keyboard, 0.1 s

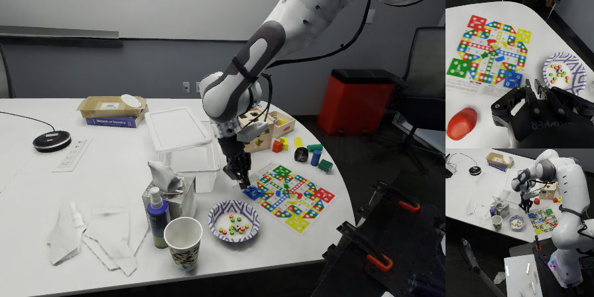R 90 523 578, 35 87 -35, -54 -11 -83, 18. Camera 590, 2 56 83, 100 -4 0

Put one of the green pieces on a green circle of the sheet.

> a5 f1 s11 i2 q5 j4
